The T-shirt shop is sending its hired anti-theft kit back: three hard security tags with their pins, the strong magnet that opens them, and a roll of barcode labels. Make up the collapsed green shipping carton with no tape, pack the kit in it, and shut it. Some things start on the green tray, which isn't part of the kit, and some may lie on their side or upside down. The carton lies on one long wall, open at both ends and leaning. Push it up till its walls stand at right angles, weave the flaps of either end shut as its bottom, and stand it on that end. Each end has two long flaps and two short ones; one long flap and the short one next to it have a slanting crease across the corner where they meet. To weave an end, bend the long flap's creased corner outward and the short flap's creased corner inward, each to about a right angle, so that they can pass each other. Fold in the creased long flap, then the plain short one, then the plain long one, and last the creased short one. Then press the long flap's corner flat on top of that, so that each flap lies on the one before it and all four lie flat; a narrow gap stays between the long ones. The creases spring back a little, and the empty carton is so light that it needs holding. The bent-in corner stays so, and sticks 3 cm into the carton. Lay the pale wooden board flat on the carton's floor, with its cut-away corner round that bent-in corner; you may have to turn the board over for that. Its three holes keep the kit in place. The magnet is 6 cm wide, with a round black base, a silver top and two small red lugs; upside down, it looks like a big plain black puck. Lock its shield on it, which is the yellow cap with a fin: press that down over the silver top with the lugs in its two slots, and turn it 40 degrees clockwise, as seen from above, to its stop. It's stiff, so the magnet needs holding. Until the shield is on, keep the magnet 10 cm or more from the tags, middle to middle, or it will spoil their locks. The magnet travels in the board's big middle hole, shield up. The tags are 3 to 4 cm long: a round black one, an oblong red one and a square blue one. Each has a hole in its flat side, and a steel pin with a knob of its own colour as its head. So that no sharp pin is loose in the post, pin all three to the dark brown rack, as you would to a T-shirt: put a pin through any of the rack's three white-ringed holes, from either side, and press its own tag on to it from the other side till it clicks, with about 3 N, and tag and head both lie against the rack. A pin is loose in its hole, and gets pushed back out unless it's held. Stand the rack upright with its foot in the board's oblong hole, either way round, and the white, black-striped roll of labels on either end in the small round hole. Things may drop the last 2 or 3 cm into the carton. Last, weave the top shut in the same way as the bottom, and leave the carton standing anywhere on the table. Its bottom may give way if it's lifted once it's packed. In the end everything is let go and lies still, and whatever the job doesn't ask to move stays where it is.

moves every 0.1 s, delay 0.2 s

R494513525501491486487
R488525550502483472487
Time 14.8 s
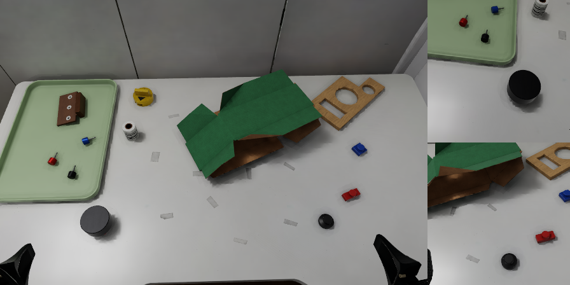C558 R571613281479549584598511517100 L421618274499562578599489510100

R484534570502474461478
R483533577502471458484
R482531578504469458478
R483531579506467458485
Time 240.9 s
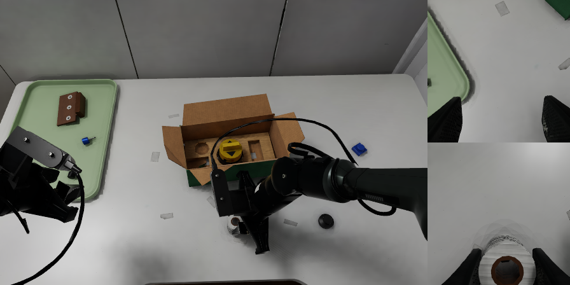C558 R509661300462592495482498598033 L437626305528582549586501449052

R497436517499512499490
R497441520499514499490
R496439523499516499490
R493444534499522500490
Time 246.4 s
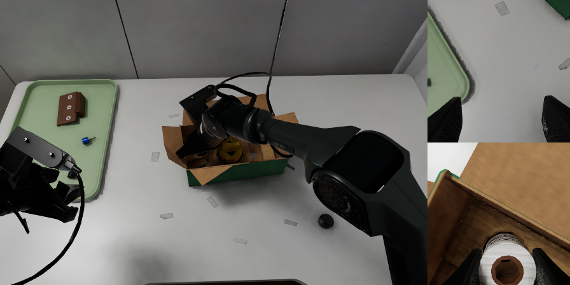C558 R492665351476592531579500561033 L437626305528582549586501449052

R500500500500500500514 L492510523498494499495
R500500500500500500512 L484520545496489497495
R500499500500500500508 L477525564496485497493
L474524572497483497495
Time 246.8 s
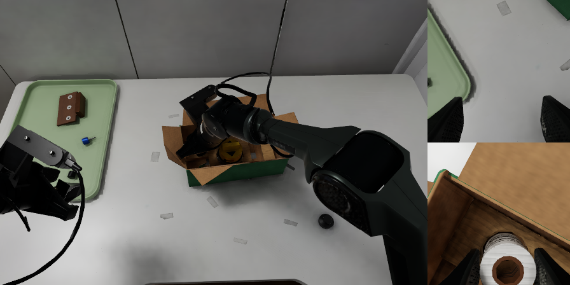C558 R492665351476592531579500561044 L435629309527584548588498453047

R501487500 L474523574497483497492
R501475499 L474523573497482497494
R505453496 L474524573497481496492
R508434494 L474524572496481496495
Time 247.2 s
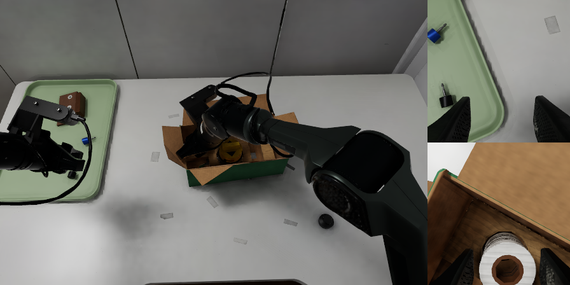C558 R493665351477592530579499561044 L426639332522586545595492469038

R520433486502501502500 L474524572496481496493
R531441478503501503500 L474524572496482497495
R543455469503502503500 L473525571496482497500
R549464464503502502500 L473525569495483497500
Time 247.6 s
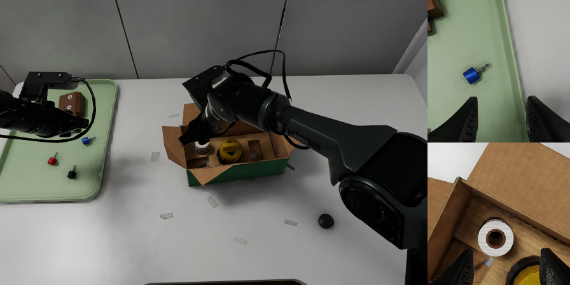C558 R498644348476591534580499560044 L418649355517588544598486489029

R551467463504502503500 L473525567494483497500
R550468464505501504500 L474525566494483497500
R552475464505501504500 L482516542496488498500
R554482462505501504500 L490507519497493499500
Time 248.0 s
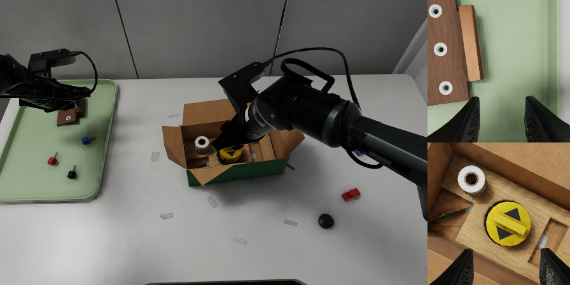C558 R517634337476590537582498557044 L409658378512590542598483509028

R555487461505501504500 L495500503
R555488461505501504500 L497496501
R555488461506501504500 L497496502
R555488461506501504500 L497496502
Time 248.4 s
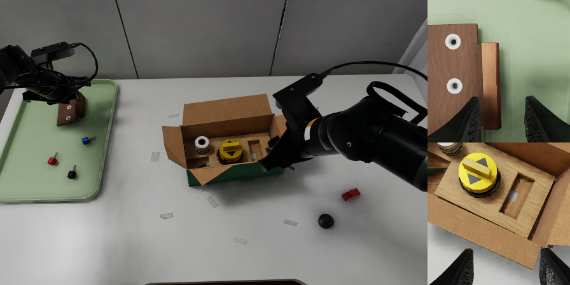C558 R537629325474587542584498555044 L407661382511591540597482515029

R555489460505501504500 L498497501
R554491458504501503500 L498499500
R532495470502499503500
R511497483501497502500
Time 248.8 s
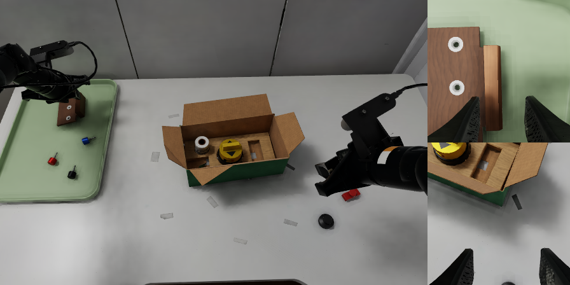C558 R558625313473582550586498550044 L407661383511591540597482515029

R498498493500496502500
R496498496
R496499497
R495499497
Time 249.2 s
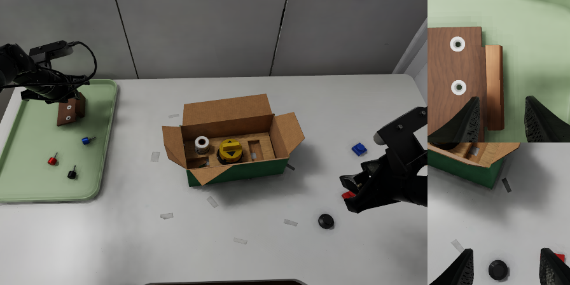C558 R562624310471582550586498552044 L407661383510591540597482515028

R496499498
R498499498
hold
hold
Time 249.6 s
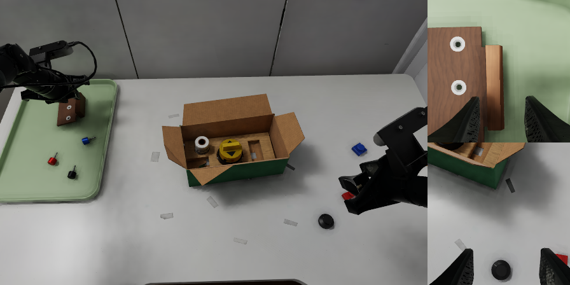C558 R561624309470582549585500553044 L407661383510591540597482515028

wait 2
L500507504
L500513507
L500516509
L500517509
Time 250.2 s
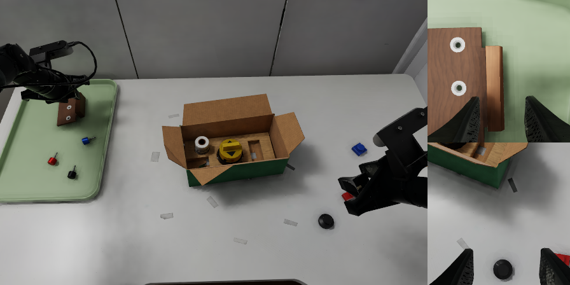C558 R561624309469582549585500553044 L406662383510591540597482515028

L500513509
L500509508
L501507507502500501492
L501508507502500501492
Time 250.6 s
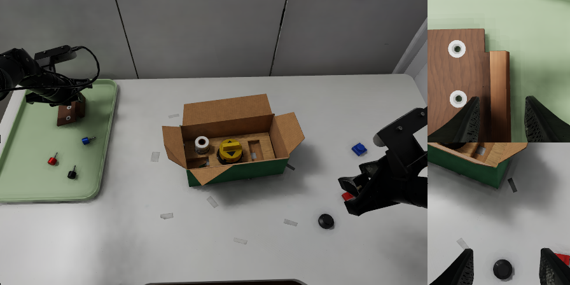C558 R561624309469582549585500553044 L406667385511592539597482516028

L502508508
L502509508
L502506506501500500479
L502503505501500500479
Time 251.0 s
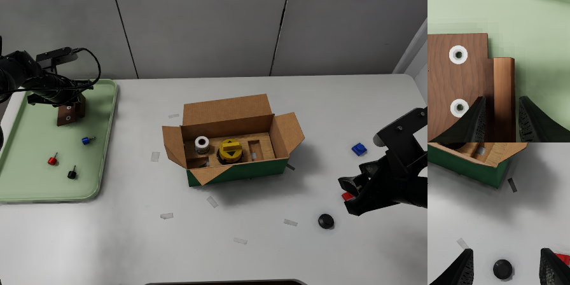C558 R561624309469582549585500553044 L406669386510591539597482516021

L502502504501500500487
L502502503501500500488
L502502503501500500488
L503502503
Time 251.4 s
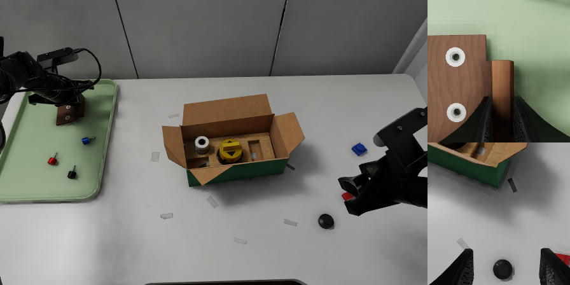C558 R561624309469582549585500553044 L406669387510591539597482516013

L502502502
L502502502
L502502502
L502502501
L502502500
L502502499
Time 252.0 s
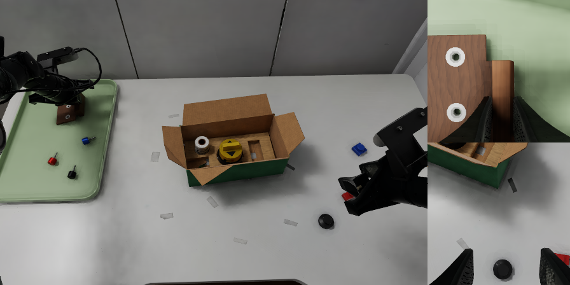C558 R561624309469582549585500553044 L406669387510591540597483516013

L501502499
L501502499
L501502498
L501502499
L501502499
L501501499
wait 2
R479494513501499502495 L503488497
R458487526501498505495 L506474496
R443482537501499507492 L520461489498490489490
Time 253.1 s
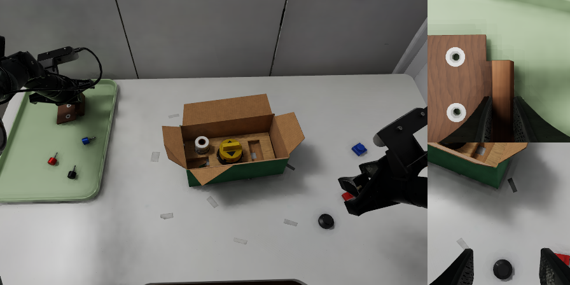C558 R559623309468581549584500554043 L406669388510591541597483516013

R441482542501500507494 L533448484497480479490
R440483542501500506491 L543441481497471471490
R439483542501499506494 L550441479497467467490
R438482542502498506494 L554444477496466465490
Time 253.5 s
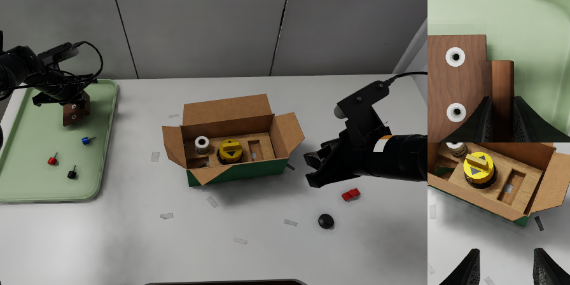C558 R540617321461579548583507556032 L415661383518590539589468533013

R438483541502498507500 L555447477494467465490
R438483541502498507500 L554446479493467464490
R438483541501498507500 L553445480493468464490
R458489528501499504500 L553445479491469464490
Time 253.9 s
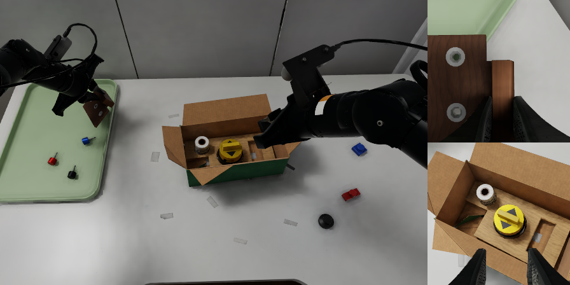C558 R519611333454575547580513558027 L434648375535584541554446565013

R479497514 L553445479490470464490
R494503503 L553445478488472464490
R498504501 L553446478486473463490
R498504501 L554452477482474463490
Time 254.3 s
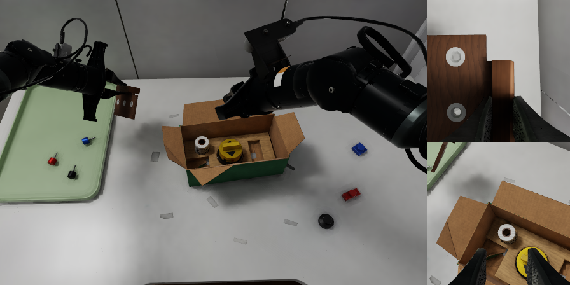C558 R508608340450573547579516559027 L453634368551573546506444583013

R498504501 L556459476478475462490
R499504501 L558473473471476461490
R500502501 L560483472466476461490
L561490471462477462490
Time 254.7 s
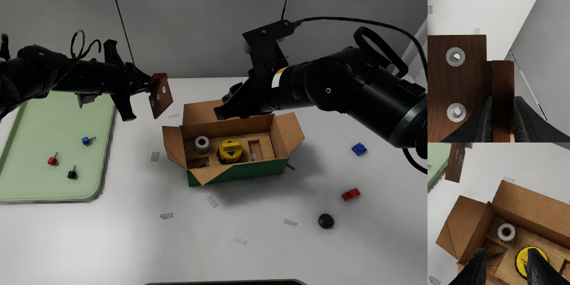C558 R508609340451573547579515559027 L472625361564562546464472589013

L561491472459477463490
L540490482472485474490
L520490492485491486490
L504490499496497494490
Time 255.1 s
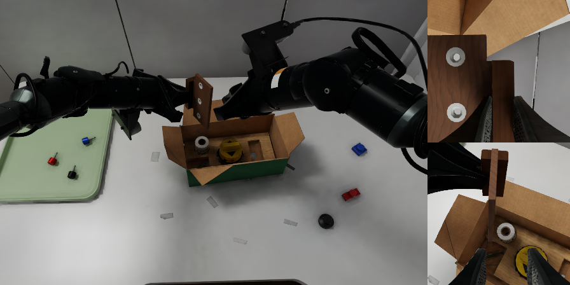C558 R508609340451573547579515559027 L492625353575553540441526577013

L498490502500498497490
L498490501
L498490501
L498491501
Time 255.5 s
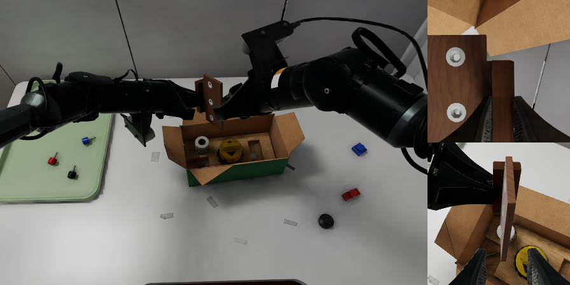C558 R508609340451573547579515559027 L494625352576552540440530575013

L499492500
L499493500
L499494499
L500497499
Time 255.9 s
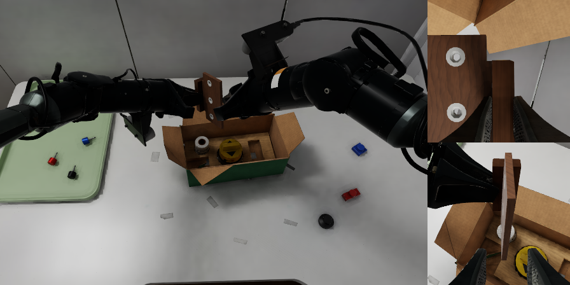C558 R508609340451573547579515559027 L493624353576551541440530574013

hold
hold
hold
hold
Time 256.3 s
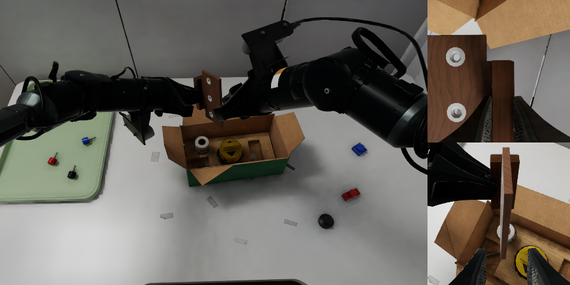C558 R508609340451573547579515559027 L493623353576550541440530574013

R495508504
R492514508
R492514508
R493515507
R493513505499499501500
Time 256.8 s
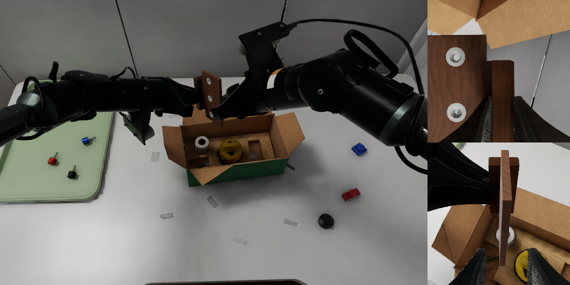C558 R507612342451573547580515559027 L493623353576550541440530574013

R493513504
R494512503
R495510502
R496509501
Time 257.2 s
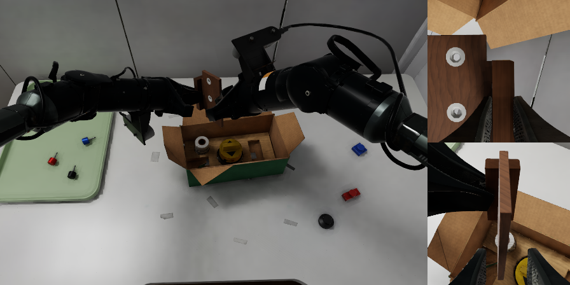C558 R505615344451573547579515559027 L493623353576550541440530574013

R496509501
R495509502
R495509502
R496507500499500500486
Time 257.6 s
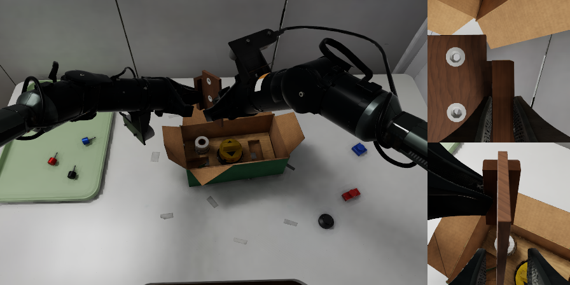C558 R504618346451573547579515559027 L493623353576550541440530574013

R496503499499500501486
R497501498499500501493
R498500498
R498500498
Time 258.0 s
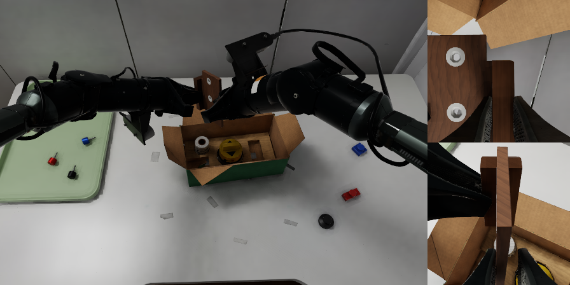C558 R503619346451573547579515559014 L493623353576550541440530574014

R498500498
R499500498499500501486
R499500499500500501486
R500500500500500500495
R501500500500500499495
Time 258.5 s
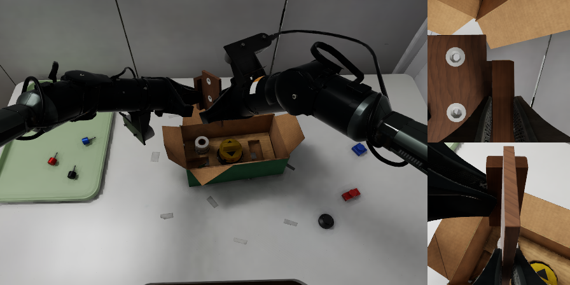C558 R502619346450573546579516559006 L493623353576550541440531574014

R501500500500500499495
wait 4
L500500500500500500515
L500500500500500500515
L500500500500500500513
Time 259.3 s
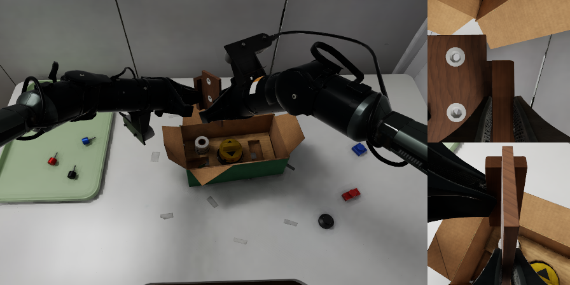C558 R502619346450573546579517558006 L493623353576550541440531574015

hold
R499497501
R499497501
R499497501
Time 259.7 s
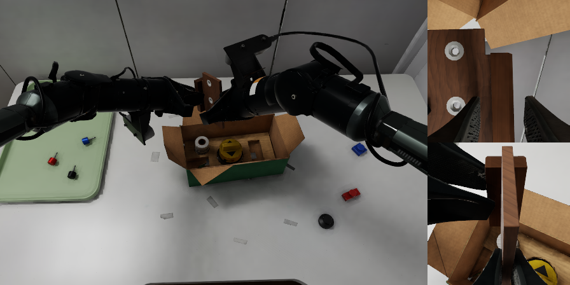C558 R502620345451574546579516559006 L493623353576550541440531574028

R500498501
hold
L490494495
L480488491
L473484487
L470485485
L479492488
L489499492
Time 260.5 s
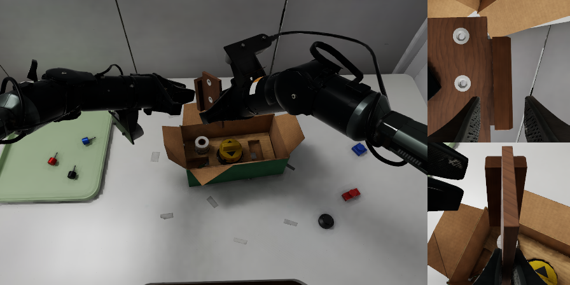C558 R502620345451574546579516559006 L487617350577549542440530574028

L496503496
L498505497
L499505497
L499504497
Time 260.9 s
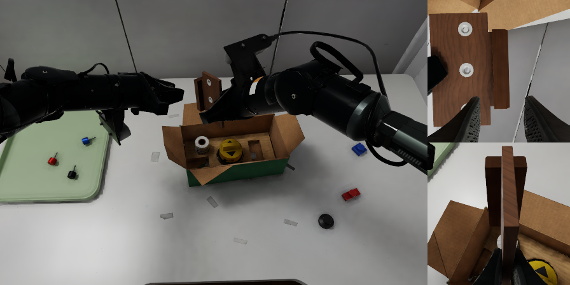C558 R502620345451574546579516559006 L484615348577549542440530574028

L499503498
L500502499
hold
hold
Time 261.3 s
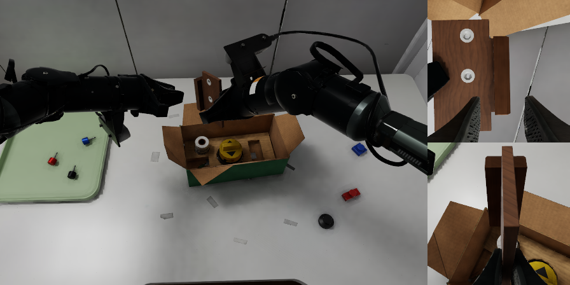C558 R502620346451574546579516559006 L484616348577550541441531574028

hold
R495502487505484489495 L486502491509512511500
R490503473510469478495 L471505482519525521500
R487504462513457469495 L460506476526534529500
R487504457515453465495 L456505475530538532500
R489504457515452464495 L457504475531539532500
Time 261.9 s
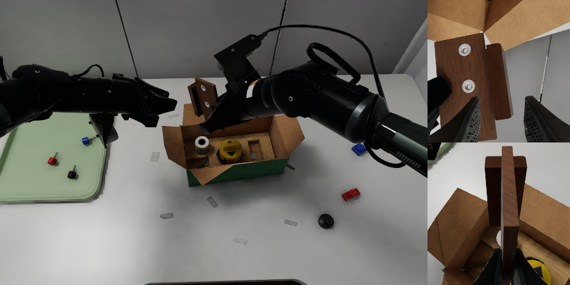C558 R499620340452578540563498578006 L477619342575558532453512588028

R490505458515453464495 L456504475531540532500
R491505459515453464495 L455505476530541532500
R491505459515453464495 L455505477530540532500
R492510460515453463495 L454504478530540532500
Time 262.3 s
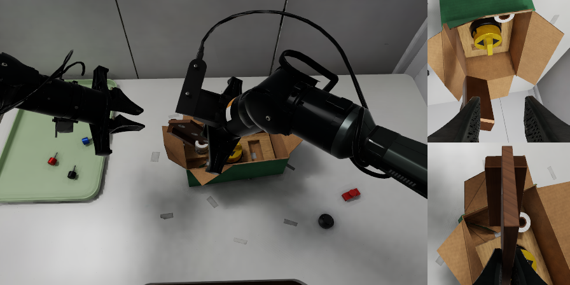C558 R494620326463587532508468594006 L463621332563575522498474596028

R492515461515454463495 L454505478530540532500
R493524462515454462495 L454507476529540533500
R493529463515455462495 L454508476529540533500
R494532464515455462495 L454507478529540533500
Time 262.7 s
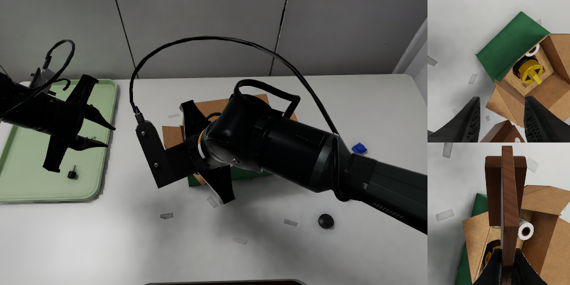C558 R489623312477591534446459574006 L449622323544587523551455574028

R495534464515455462495 L453506481530540533500
R498547470513462466495 L453505483531540533500
R500560476512469471495 L453504483531540533500
R501570481510474475495 L454503483531540533500
